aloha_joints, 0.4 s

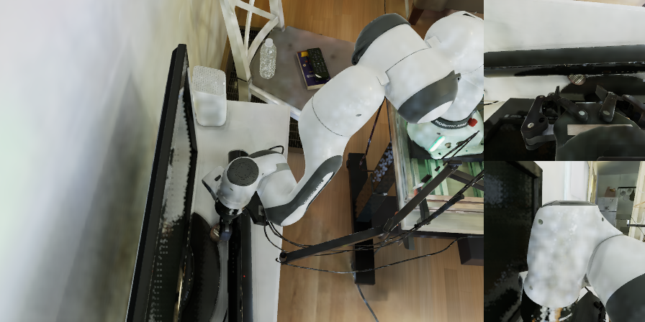R joints 38 50 -11 -103 5 162 25, 599 291 100, 18 -1 -98, -5 100 -2, 87. Camera 520 712 1296, 3 -46 -89, -100 -7 1
[0.656, 0.879, -0.193, -1.805, 0.094, 2.831, 0.428, 0.99]

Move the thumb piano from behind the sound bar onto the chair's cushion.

[0.653, 0.883, -0.187, -1.791, 0.095, 2.824, 0.410, 0.99]
